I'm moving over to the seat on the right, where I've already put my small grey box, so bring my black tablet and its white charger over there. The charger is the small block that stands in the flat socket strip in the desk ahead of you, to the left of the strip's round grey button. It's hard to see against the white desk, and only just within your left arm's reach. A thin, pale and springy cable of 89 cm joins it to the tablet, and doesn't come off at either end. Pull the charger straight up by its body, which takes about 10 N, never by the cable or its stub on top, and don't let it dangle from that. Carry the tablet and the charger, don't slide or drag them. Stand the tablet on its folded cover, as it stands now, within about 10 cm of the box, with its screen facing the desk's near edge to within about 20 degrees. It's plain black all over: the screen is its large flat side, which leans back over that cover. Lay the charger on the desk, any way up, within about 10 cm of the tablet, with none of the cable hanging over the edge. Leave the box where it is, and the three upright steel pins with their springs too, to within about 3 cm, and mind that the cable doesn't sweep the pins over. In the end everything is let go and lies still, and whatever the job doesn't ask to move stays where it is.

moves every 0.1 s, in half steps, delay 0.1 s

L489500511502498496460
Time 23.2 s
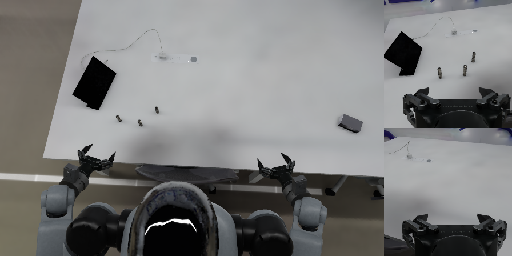C570 R588768315484556582598499520102e576731172 L417768327522559578595504470102e409723178

L478500524503498492460
L448500551506494481471e452520543
L424500571508492473490e435526560
L401506583508490473500
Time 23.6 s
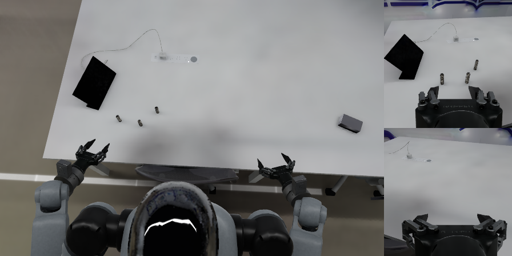C570 R588768315484556582598499520102e576731172 L411767335527553581596494472063e404727184

L402504587509488469500
L400504590509488467500
L402508587509490467500e439516584
L400508588509488469500e437504584
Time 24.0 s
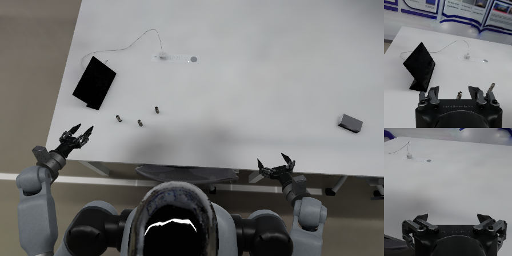C570 R588768315484556582598499520102e576731172 L392766354532539586594473477062e394735201

L401516585505488469500
L406512587507490467500
L402508589509490467500
L412518596507490469500
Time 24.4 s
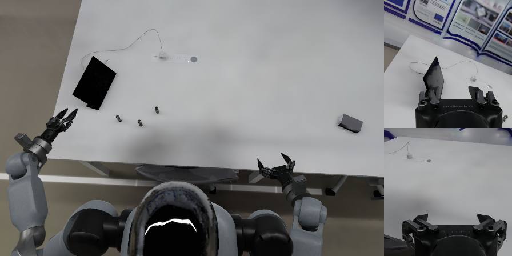C570 R588768315484556582598499520102e576731172 L374765372534525591586454480062e384738221

L423526603505492471500e473504627
L454534607504496478500e482500632
L469544605501498484500
L496544587499502488500
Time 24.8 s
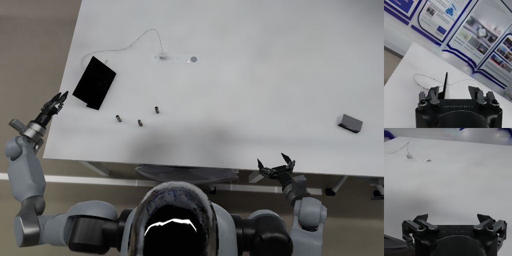C570 R588768315484556582598499520102e576731172 L363770397536513592576438479062e381740249

L500536570499502494500
L504528544498502498500
L506522526
L503512510
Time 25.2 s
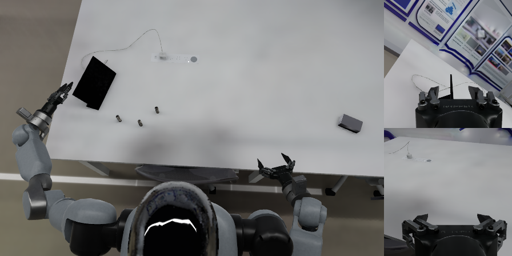C570 R588768315484556582598499520102e576731172 L363775407538512592574437478062e383740265

L504504504
L502504500
hold
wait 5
L504504502500502500472
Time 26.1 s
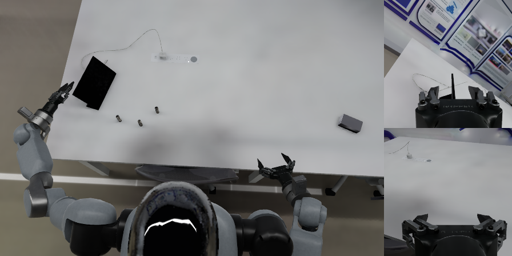C570 R588768315484556582598499520102e576731172 L364776408538513592574436478062e383740267

L508510503498504500472
L519522506494506503481
L527530510490508503500
L531532511490510503500
